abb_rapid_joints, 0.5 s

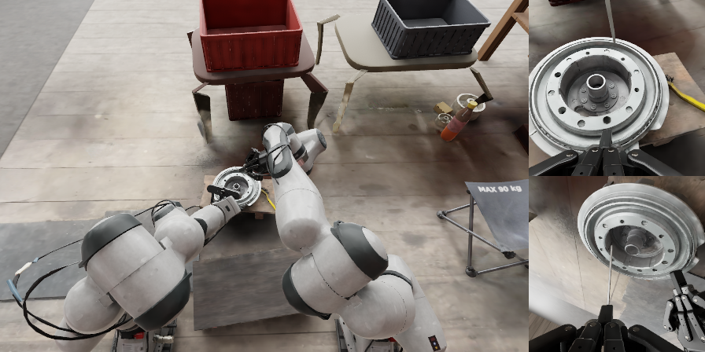R joints -75 -42 98 -123 103 111 42, 491 62 262, 9 75 -66, -92 -18 -34, 3. L joints 66 -26 -111 -165 2 211 -40, 406 102 146, 64 -21 -74, -30 -95 1, 0. Camera -137 -19 1177, 55 0 -84, 1 -100 1
T_ROB_R: MoveAbsJ [-74.8,-41.9,97.9,-123.0,102.9,111.1,42.4], vmax, fine, tool0;
T_ROB_R: g_MoveTo 2.5;
T_ROB_L: MoveAbsJ [66.5,-26.4,-110.7,-164.5,1.8,210.8,-39.8], vmax, fine, tool0;
T_ROB_L: g_MoveTo 0.0;

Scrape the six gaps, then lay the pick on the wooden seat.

T_ROB_R: MoveAbsJ [-63.1,-45.6,86.3,-126.3,88.9,114.8,57.6], vmax, fine, tool0;
T_ROB_R: g_MoveTo 0.0;
T_ROB_L: MoveAbsJ [64.7,-25.0,-108.1,-163.8,1.9,207.8,-38.3], vmax, fine, tool0;
T_ROB_L: g_MoveTo 0.3;
